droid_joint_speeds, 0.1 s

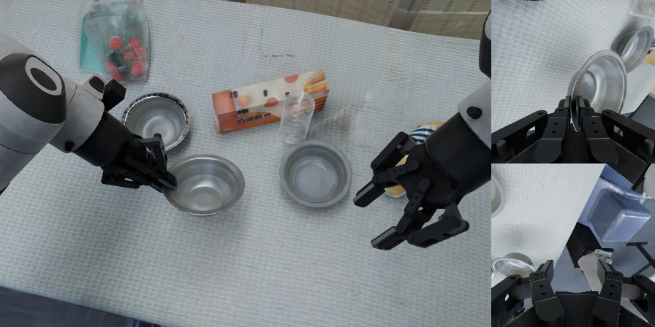R joints 11 -2 -9 -127 29 91 19, 379 -114 278, -50 46 -73, -85 -42 32, 54. L joints 3 2 7 -146 -48 123 -25, 397 194 136, -8 -65 -76, 47 -69 54, 8. Camera 206 4 785, 37 10 -92, 26 -96 0

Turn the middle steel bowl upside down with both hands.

[-0.07, 1.00, 0.17, 0.93, 0.47, -0.80, -0.32, 0.53, -0.05, 0.28, -0.02, 0.52, 0.33, -0.90, -1.12, 1.00]
